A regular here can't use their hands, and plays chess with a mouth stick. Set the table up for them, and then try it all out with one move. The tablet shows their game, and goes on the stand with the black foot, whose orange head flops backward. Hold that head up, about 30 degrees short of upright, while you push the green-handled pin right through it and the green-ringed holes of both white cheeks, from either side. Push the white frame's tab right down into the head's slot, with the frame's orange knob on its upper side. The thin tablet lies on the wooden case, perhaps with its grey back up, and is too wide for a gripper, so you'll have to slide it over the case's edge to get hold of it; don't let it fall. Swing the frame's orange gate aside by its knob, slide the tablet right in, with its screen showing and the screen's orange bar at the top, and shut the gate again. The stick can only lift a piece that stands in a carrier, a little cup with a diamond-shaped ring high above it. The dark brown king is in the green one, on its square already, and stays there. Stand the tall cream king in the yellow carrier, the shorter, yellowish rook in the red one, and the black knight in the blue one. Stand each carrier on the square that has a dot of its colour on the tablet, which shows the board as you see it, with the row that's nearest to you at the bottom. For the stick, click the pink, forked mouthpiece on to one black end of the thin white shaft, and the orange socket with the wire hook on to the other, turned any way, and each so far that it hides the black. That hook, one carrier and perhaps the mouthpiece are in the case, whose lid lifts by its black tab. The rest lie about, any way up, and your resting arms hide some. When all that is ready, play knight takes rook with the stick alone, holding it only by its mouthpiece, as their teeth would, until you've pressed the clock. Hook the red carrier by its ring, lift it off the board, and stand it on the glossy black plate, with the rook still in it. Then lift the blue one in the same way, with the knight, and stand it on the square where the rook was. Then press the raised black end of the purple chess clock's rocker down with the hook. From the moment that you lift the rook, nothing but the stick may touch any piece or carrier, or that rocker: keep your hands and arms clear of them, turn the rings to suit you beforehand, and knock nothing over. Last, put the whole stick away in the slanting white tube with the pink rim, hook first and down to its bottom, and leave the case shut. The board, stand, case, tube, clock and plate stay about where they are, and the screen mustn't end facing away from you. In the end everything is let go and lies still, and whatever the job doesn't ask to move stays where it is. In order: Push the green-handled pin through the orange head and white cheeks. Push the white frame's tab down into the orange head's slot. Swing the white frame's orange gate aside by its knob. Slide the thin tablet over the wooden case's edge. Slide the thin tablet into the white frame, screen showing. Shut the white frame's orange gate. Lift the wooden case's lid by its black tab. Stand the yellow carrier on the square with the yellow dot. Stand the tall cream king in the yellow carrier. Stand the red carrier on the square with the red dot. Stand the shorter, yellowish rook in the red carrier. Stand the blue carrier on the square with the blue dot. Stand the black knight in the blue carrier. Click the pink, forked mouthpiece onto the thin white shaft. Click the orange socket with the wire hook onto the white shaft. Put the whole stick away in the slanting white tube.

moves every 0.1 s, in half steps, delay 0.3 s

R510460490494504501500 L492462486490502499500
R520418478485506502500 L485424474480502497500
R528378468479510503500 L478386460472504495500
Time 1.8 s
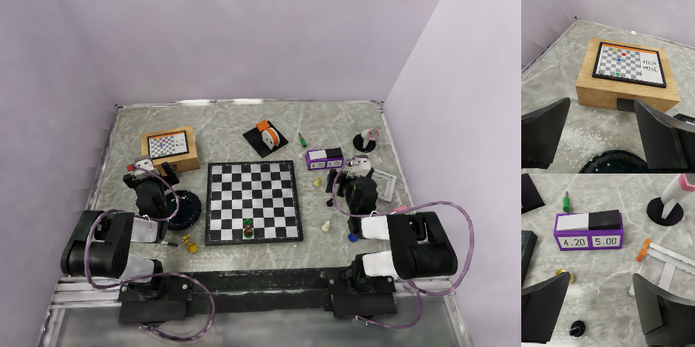C559 R572720385496527596600497505085 L414709382467508594594492533086

R530356467475512505500 L477378455462506494500
R535400444451512507500 L481446442435510490500
R539452421431514508500 L484498429418514488500
R541476409428516510500 L487522423417514487500
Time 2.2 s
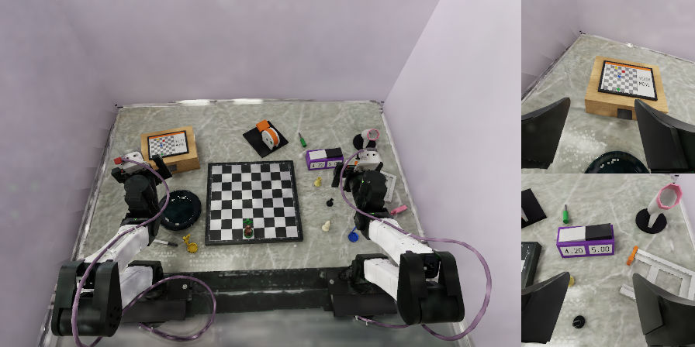C559 R575703384500525597600497501085 L411690379466505594594491534086

R536474404432514510500 L489520419423514485500
R523484418446510509500 L501518431441516489500
R525480422449512510500 L500508434447516491500
R526478424449512510500 L498502435449516490500
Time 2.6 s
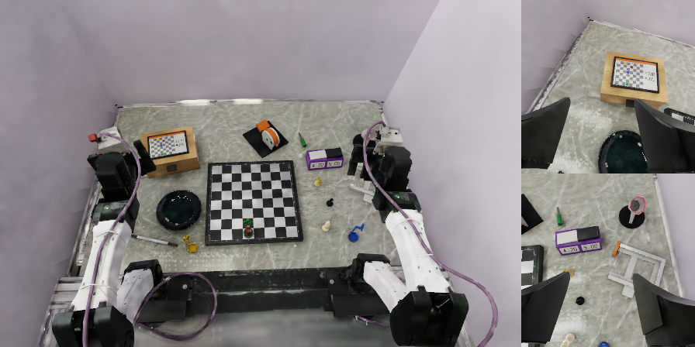C559 R582688379506541591600498494085 L406680374467526591594495535086

R521476436459508509500 L498492446459514493500
R522466440464508506500 L497484449466512492500
R515472441466506505500 L501488452468512492500
R516470446468504504500 L498486455471512493500
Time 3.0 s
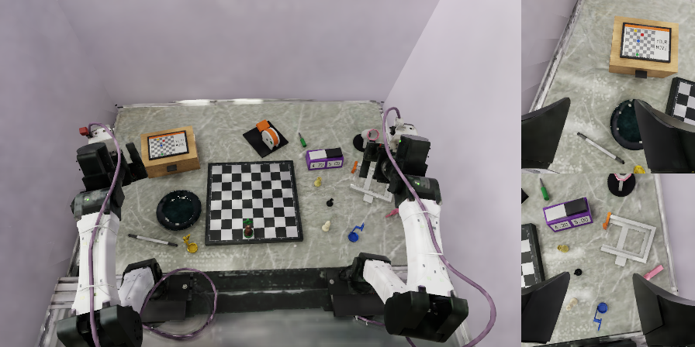C559 R588683369511564576599501485085 L403680364473554580595500532086

R516470455472504504500 L497482463476510495500
R507482464481500503500 L499484466479512496500
R500488475488498502500 L500482468481510495500
R494492485494496501500 L499482473484510495500
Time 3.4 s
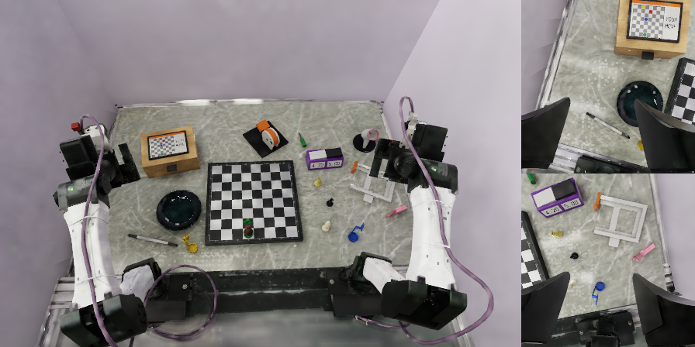C559 R592678363513573567598501480085 L401678359477565572595501530086

R495488491 L500480475486508496500
R496484497 L501482477486508496500
R497482499 L500480479487508498500
R498484501 L498480480489506497500
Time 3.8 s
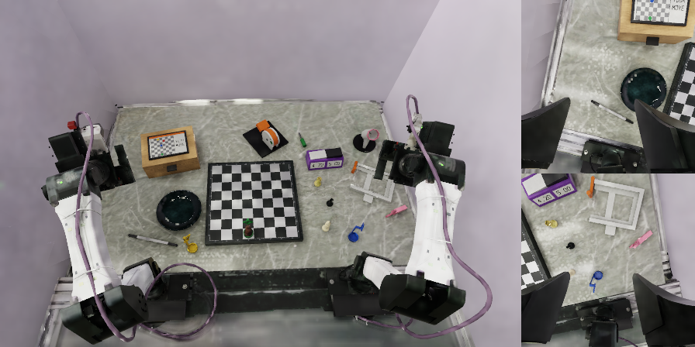C559 R594678358514579559597501477085 L400677354480573565596502527086

R498492501 L498484485494506497500
L501486490496504497500
L503486494
L504484500
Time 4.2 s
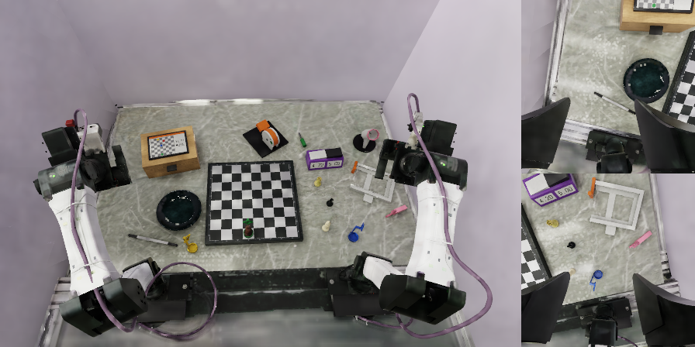C559 R593676358513579560598501478085 L399676352482578560597503525086

L504484503
L504484503504504500500
L502486503
L501492502
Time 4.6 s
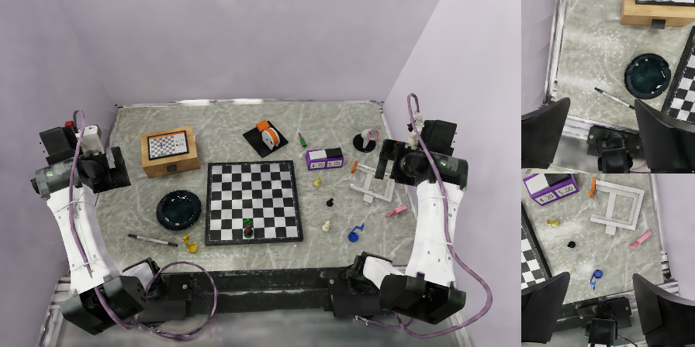C559 R593676358513579560598500478085 L399676350483580558597503525086

L500496500
hold
hold
hold
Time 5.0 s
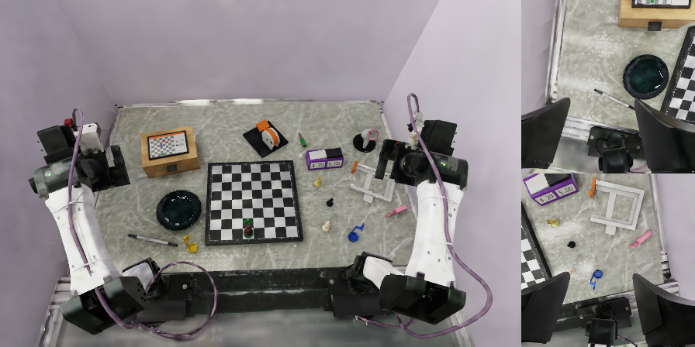C559 R593676358513579560598500478085 L399674351484579560597502523086

hold
R493506529500496500500 L521510521504502495500
R485514556500492500500 L540520539509506491500
R480518580502488499500 L557530558511508487500
R483516594506490499500 L566540569513506482495
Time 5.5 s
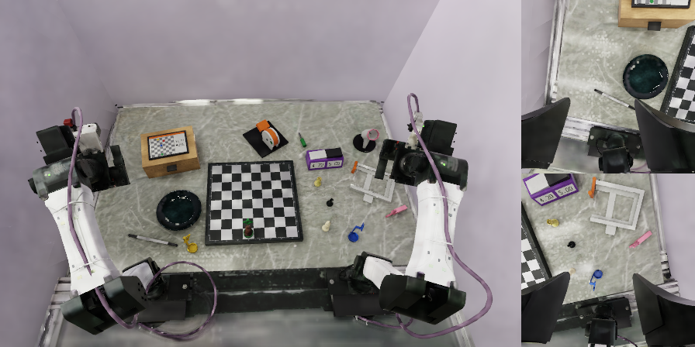C559 R593676358513579560598500478085 L399674351484579560597502523086

R486510599511494499500 L564542574516504480495
R487502596512496498500 L560540574516500480500
R485504597512496498487 L562540578518500479486
R483508597511496499487 L563538580518502479486
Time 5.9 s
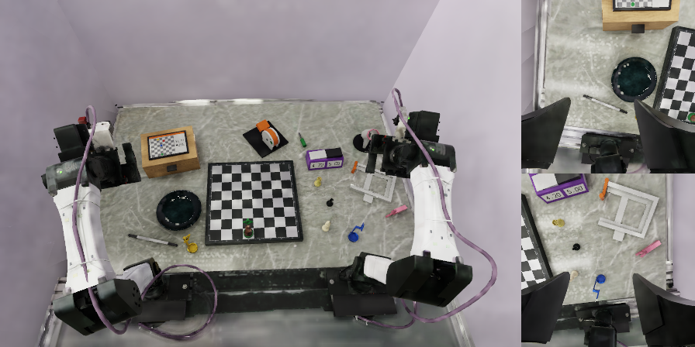C559 R589682367506582557599501488085 L407678356492578562598496518083

R483510594511498499490 L562536578518502479490
R478514592511498499491 L563534580518502479486
R475518591511498499492 L565534580519502476487
R474516585511498499494 L566534578517504477490
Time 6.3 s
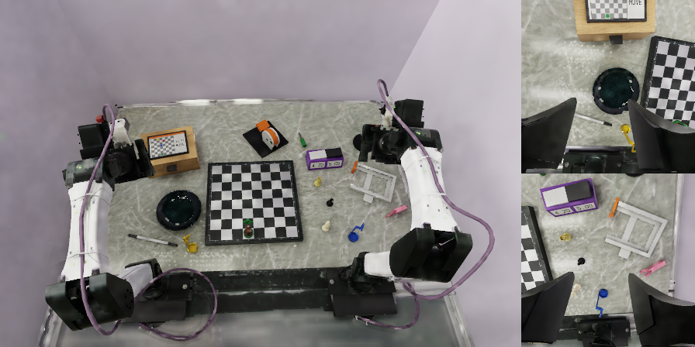C559 R585685380503582557600501494073 L415684365500575566598487514068

R472520586511498499491 L568534577517504477486
R470522585511498499491 L570534578516506475487
R468522582511498499493 L569532574517506477490
R464526579512498500491 L571532575516508475486
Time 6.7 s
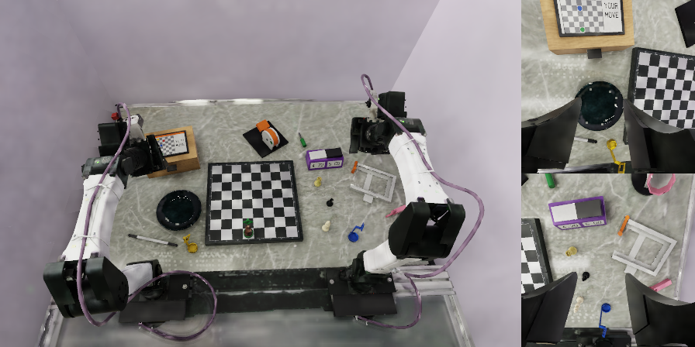C559 R581690390500582557600501499065 L423689374508571570597479511055

R461530579512498500492 L573532574516508475486
R464528575512500500494 L573530569514508476490
R459532575511498499492 L575532568513510474486
R456534573511498499492 L575530568513510474487
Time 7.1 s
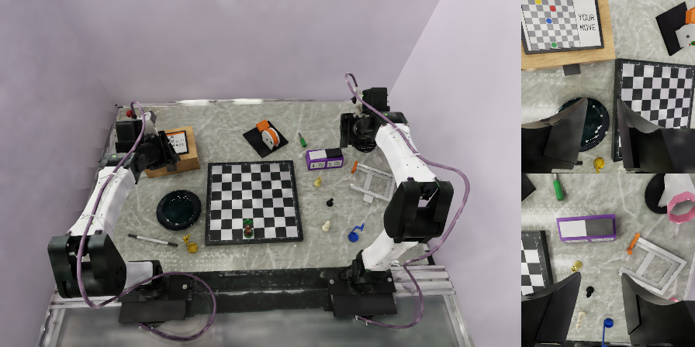C559 R574698401496582557600501505052 L432695385518567572595468506034

R458532569512498500494 L574528567513510474490
R455536564510498501492 L578528566511510474490
R455538564510500501492 L579524568512512473491
R454536562510500501494 L576516567513512474494
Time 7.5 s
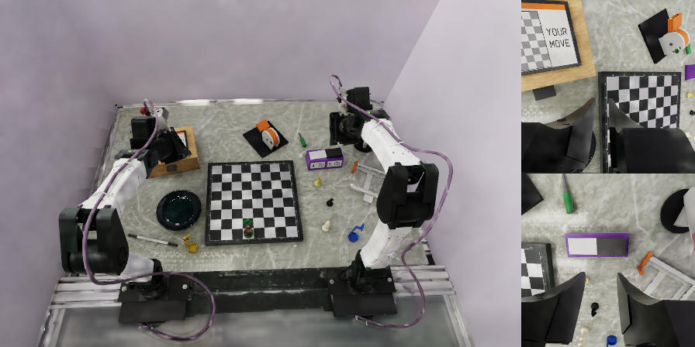C559 R566706410494582556599501510042 L441701394528562573591459500016

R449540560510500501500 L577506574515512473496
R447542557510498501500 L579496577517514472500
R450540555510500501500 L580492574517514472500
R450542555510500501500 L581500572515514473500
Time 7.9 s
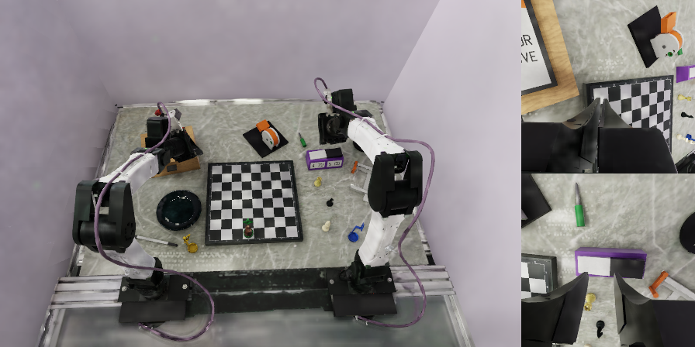C559 R559714417491582556599501515034 L450710402538560570586450497002

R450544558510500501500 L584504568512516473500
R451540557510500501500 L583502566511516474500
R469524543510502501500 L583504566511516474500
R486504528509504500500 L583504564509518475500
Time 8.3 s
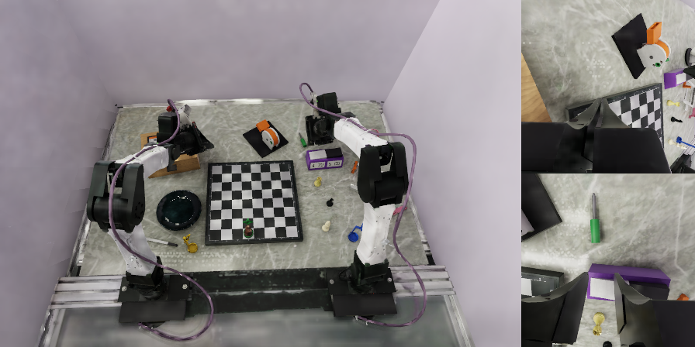C559 R550723422488582555598501519034 L458714412547554569580441491000

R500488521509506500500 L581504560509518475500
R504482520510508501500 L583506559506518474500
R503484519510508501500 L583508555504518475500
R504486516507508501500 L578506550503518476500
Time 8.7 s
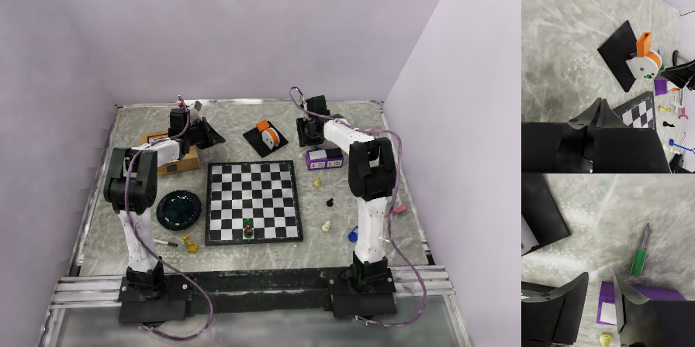C559 R545730426486582555598501522034 L467719423557548567573434485000

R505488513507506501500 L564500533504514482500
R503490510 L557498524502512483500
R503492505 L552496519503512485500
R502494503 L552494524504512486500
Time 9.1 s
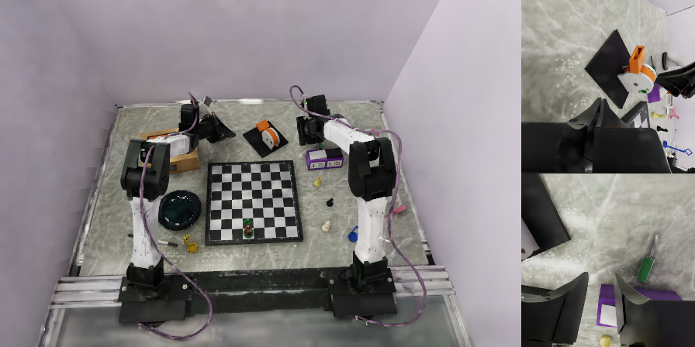C559 R545729427487581557598501520034 L476723432566542562566427480000

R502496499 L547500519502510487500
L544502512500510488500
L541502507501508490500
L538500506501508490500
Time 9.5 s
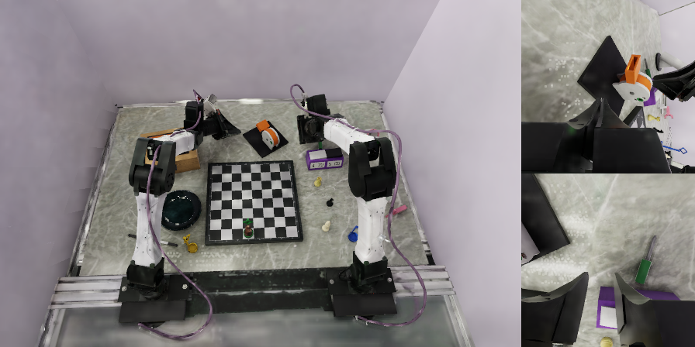C559 R545728428488580559598501519034 L480724436570539560561424478000

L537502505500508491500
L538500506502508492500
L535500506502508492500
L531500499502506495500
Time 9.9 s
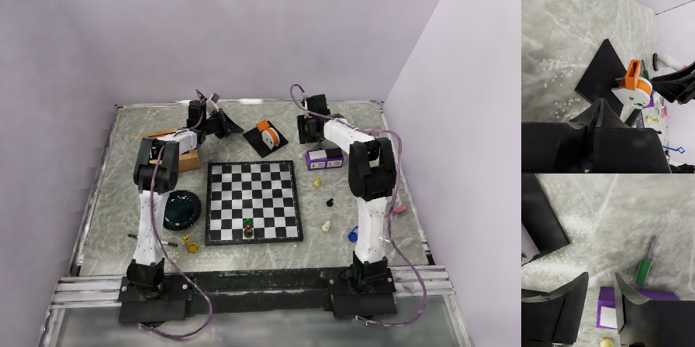C559 R545728428488580559598501519034 L483726439573537558558422477000

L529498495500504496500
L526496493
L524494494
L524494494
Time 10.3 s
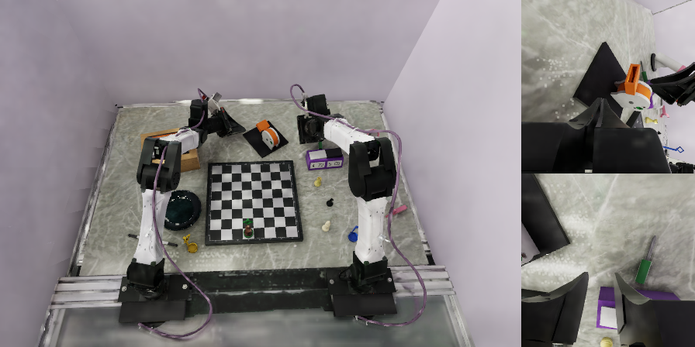C559 R545728428488580559598501519034 L485727441575535557556421476000

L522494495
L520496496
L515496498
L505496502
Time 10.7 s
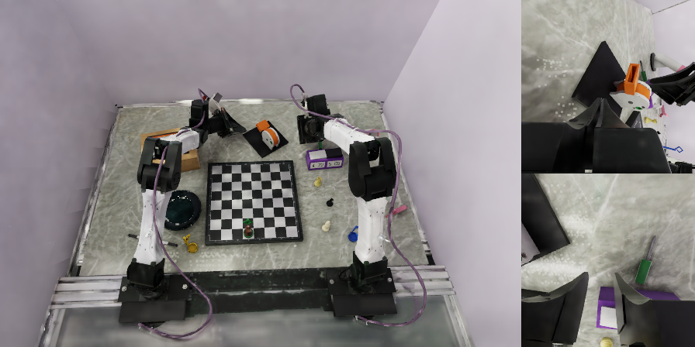C559 R545728428488580559598501519034 L485727441575535556555420476000

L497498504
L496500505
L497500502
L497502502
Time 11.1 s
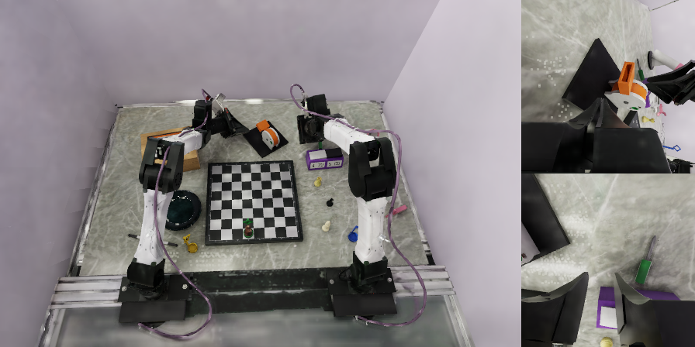C559 R545728428488580559598501519034 L488726440576534555554420475000

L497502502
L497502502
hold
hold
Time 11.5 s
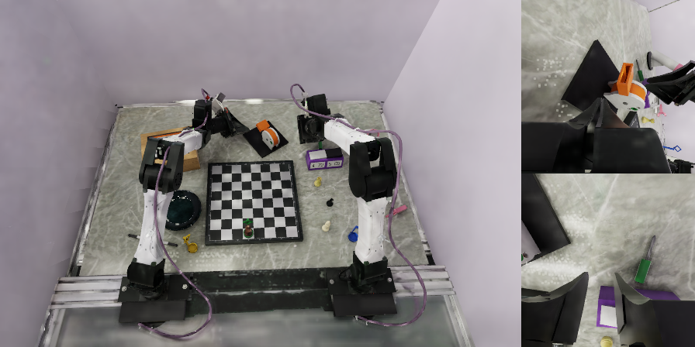C559 R545728428488580559598501519034 L488726440576534556554420475000

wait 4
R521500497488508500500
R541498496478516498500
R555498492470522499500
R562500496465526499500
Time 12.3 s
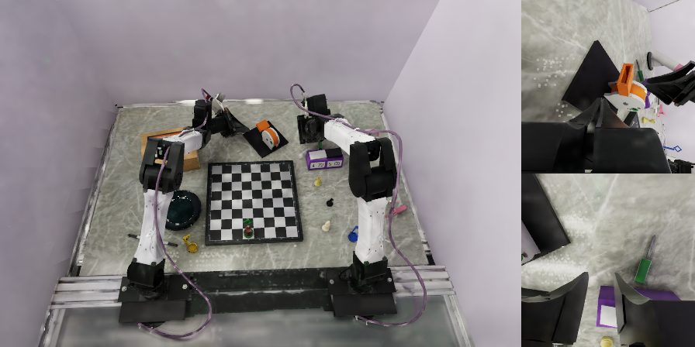C559 R545728428488580559598501519034 L488726440576534556554420474000

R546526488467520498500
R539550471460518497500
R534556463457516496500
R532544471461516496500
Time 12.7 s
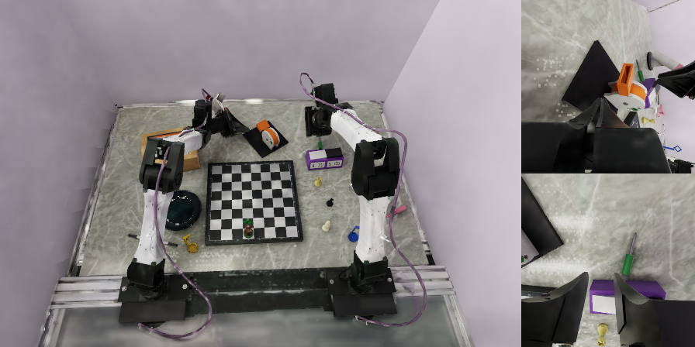C559 R552720431492582556599502511034 L488726440576534556554420474000

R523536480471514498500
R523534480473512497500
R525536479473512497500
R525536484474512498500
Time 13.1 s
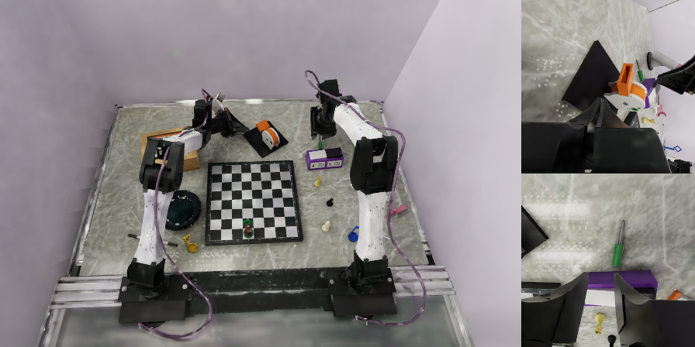C559 R556722428496589545600503504034 L488726440576534556554420474000

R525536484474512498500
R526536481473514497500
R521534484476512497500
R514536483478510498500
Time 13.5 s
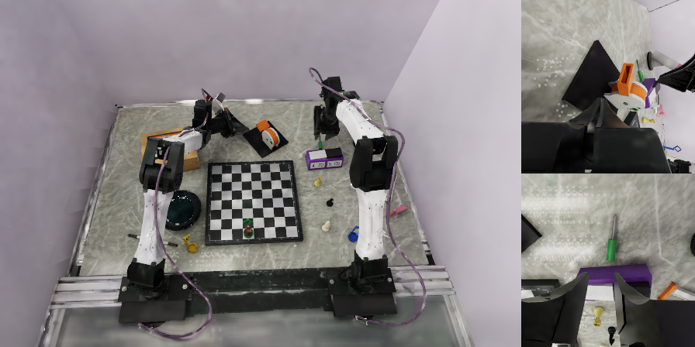C559 R559722427498592540600503500034 L488726440576534555554420475000

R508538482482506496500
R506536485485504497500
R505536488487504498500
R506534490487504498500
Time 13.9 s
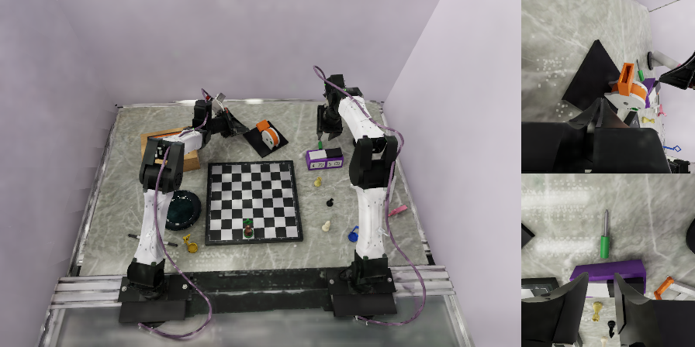C559 R562722427499594535600503496034 L488726440576534555554420475000

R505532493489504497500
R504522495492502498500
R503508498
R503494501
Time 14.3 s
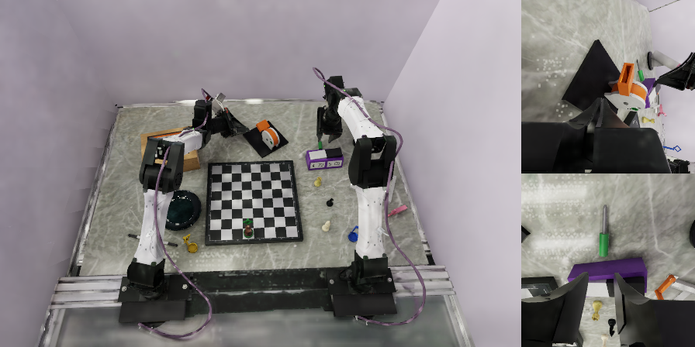C559 R562724425499595531600502495034 L488726440576534555554420475000

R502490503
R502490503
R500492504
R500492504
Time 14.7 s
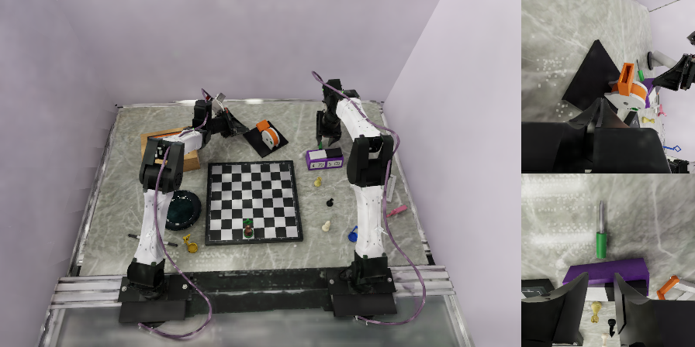C559 R562727425501596528600501494034 L488726440576534555554420475000

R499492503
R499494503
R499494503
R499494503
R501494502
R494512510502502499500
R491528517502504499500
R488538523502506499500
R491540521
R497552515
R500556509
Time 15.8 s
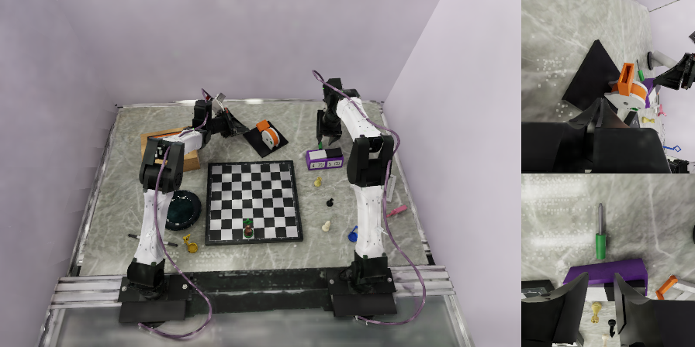C559 R563727426501596529600501493034 L488726440576534555554420475000

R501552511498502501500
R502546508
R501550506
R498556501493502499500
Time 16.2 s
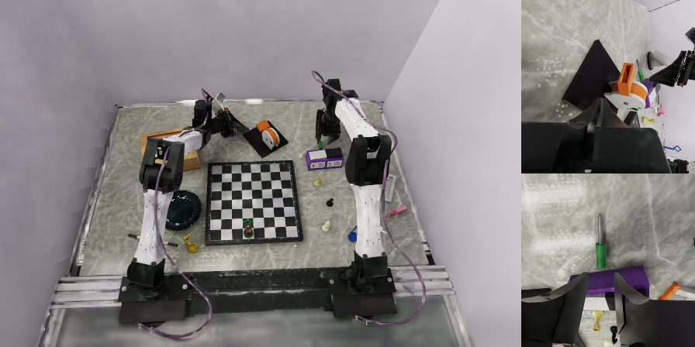C559 R563729428502595530600501491034 L488726440576534555554420475000

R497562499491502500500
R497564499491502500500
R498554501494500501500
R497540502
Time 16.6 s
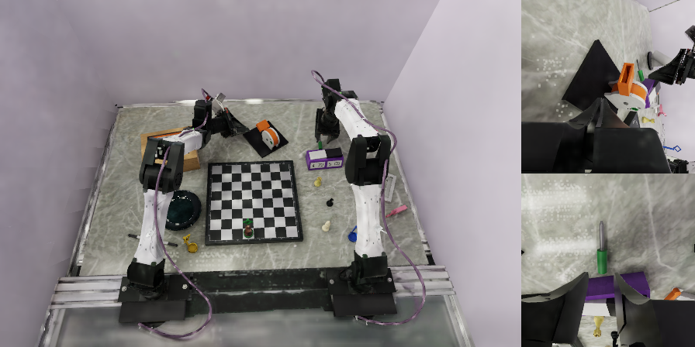C559 R562731430502595532600501491034 L488726440576534555554420475000

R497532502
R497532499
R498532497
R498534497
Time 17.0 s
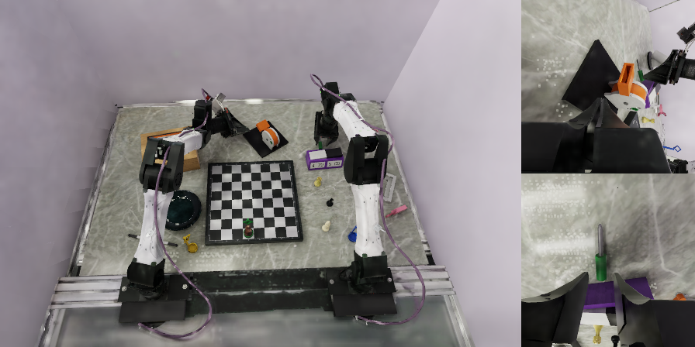C559 R562734430502595530600501491034 L488726440576534555554420475000

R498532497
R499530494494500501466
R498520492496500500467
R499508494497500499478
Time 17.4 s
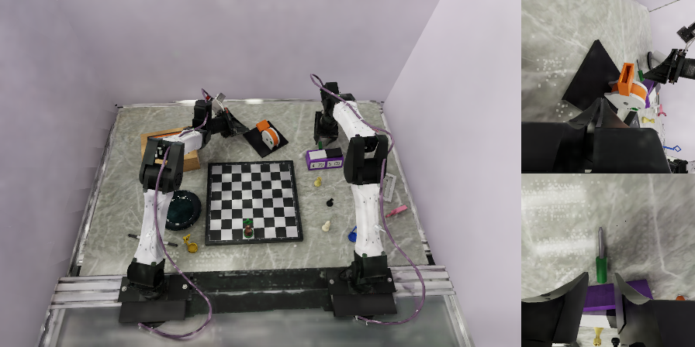C559 R562735431502595531600501491034 L488726440576534555554420475000

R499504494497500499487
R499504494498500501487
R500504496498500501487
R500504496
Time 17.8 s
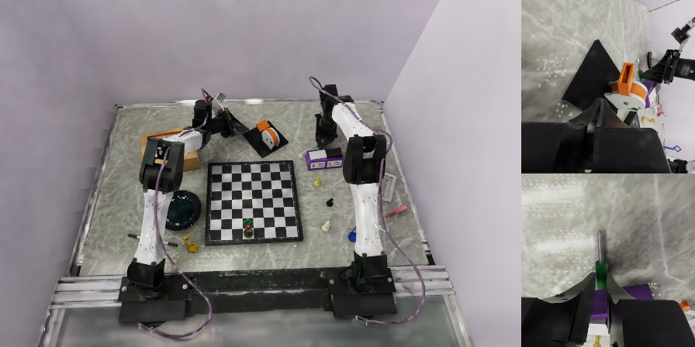C559 R562738430502595530600501491014 L488726440576534555554420475000

R500504496
R500504496
R500504496
R500504496
R500504496
R500504496
R500504496
R500504496
R500504496
R500504496
R500504496
R500504496
R500490496 L516506507
R500476496 L533512514
R493448492 L546518520
R488418491 L553532517
R487416493 L543538508492498502500
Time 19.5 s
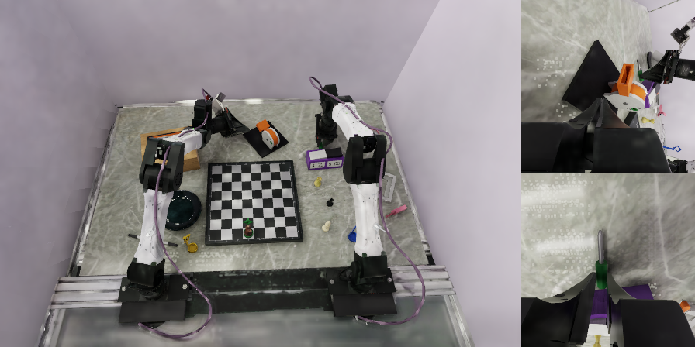C559 R562738430502595530600501491014 L489725441576533556554420474000

R470412491508510502490 L537538509491496505500
R451424474508516502490 L530534513493494504500
R444426465506520503490 L526528518495494503500
R426404470519524505490 L517528511493494504500
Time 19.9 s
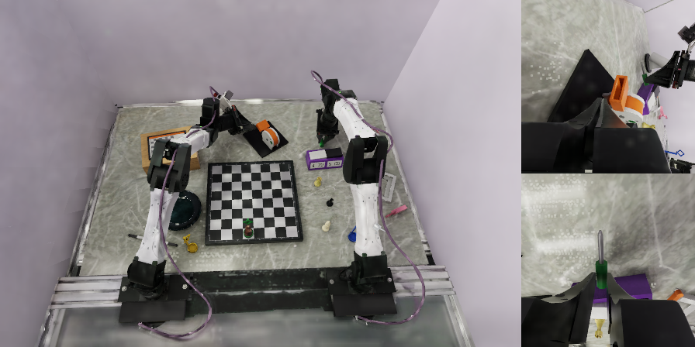C559 R562731430502595530599502490014 L496726444578531554553420471000

R419388478529528507490 L511528503493494504500
R425390480532532508490 L503524501493494504500
R420400483534534511490 L503512501493494504500
R416414485535536513490 L503502498494496501500
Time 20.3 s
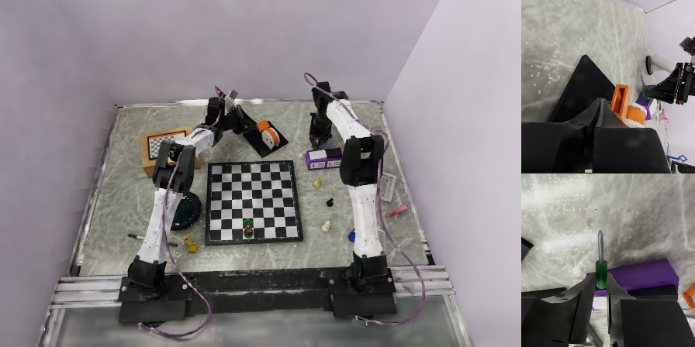C559 R554731424503596526598502482014 L500728446578532555553421471000

R425428489534536511490 L503496498494496501500
R423428493536536515490 L505484497497496502500
R418426497539538517490 L507474496
R431426499537534518490 L507468496
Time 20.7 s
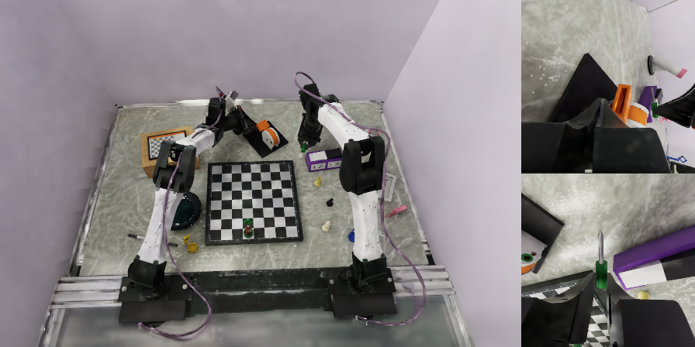C559 R542725418503594533595507469014 L500728445577533555554420472000

R424424499538536520490 L509458495
R419424499540538523490 L509446495
R432428501537534521490 L509440495
R425430496537534525490 L508434493
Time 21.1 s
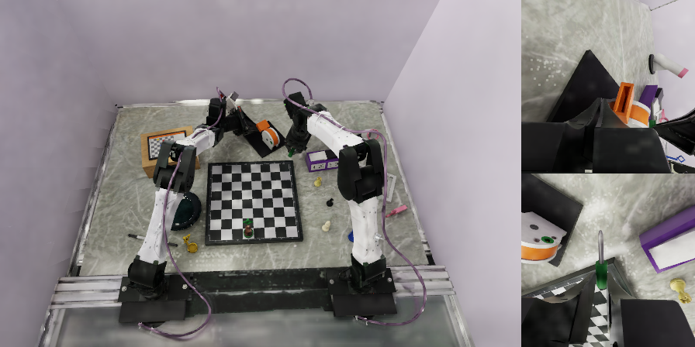C559 R531724413504592539589515457014 L500729445577535554554420474000

R421430498539534529490 L510434492
R436430501535532526490 L509442491
R426432498534532529490 L511446487
R419432499536534532490 L513448486
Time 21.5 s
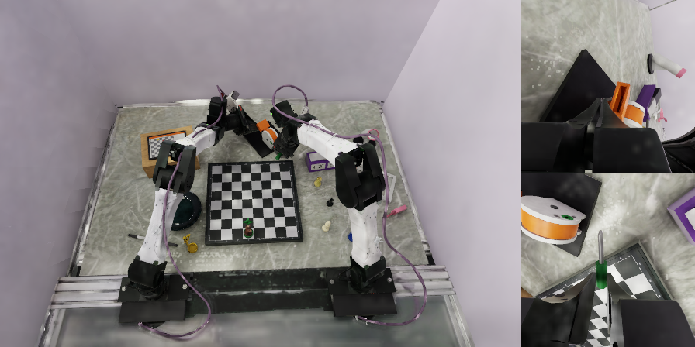C559 R520723408503588547581525447014 L500727444576536554555420475000

R435436502534530529490 L513452486
R429440496534530532490 L512456489
R424440499534532536490 L509462491
R438436504532530533490 L509464491
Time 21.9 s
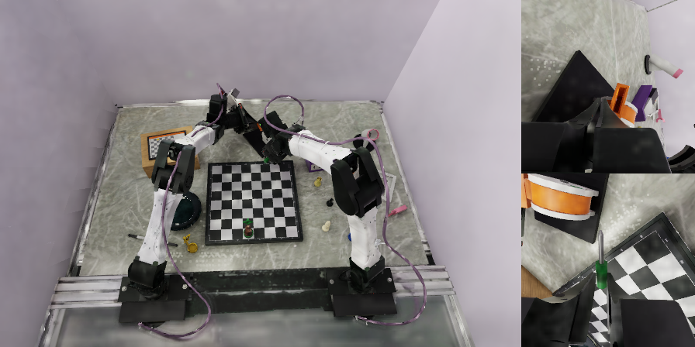C559 R510724404501584554571537440014 L501724444576535554555420475000

R434452516530528534490 L509464491
R434466530531526535490 L509464491
R446472535528524530490 L508466493
R471486546522518520490 L507472496
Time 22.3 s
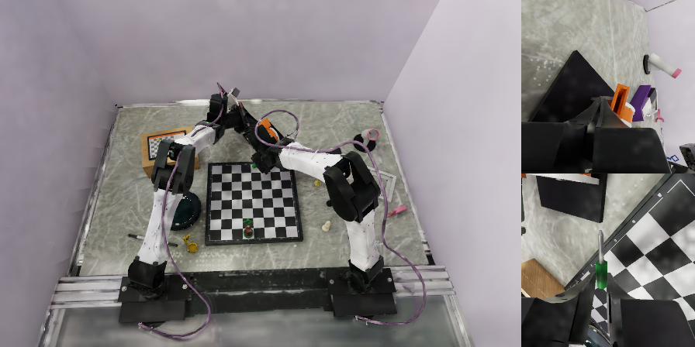C559 R500726400498581559559549436014 L501723443576535554555421475000

R491496553517512511490 L504480500
R507500558514508504490 L503492501
R510496556513506502490
R513490552511506503490 L498508501
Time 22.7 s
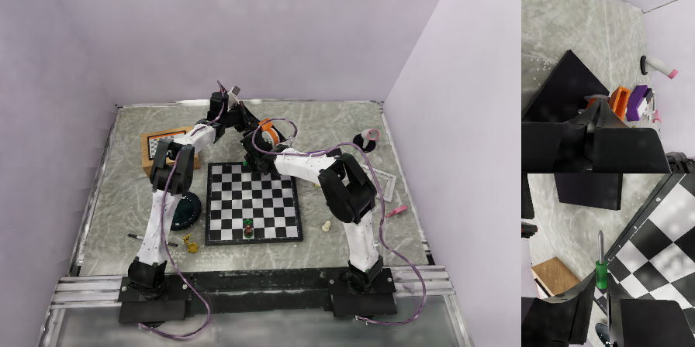C559 R493726402493575566547561436014 L502719442575535555556421475000

R508482544510502501490 L498510501
R503474535510500501490 L497508502
R501470531510498501490 L497508502
R500470530510496501490 L497510502
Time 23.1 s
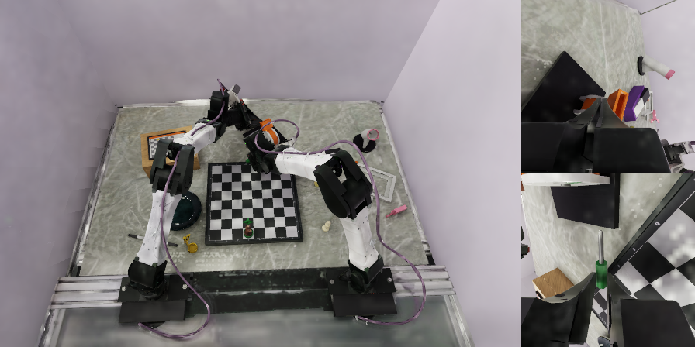C559 R496730407495574567543562434014 L503718442576535556555420475000

R502470529510496501490 L498510501
R504472528509496500490 L498510501
R501474522509496500490 L498510501
R496474518506496499490 L497510499
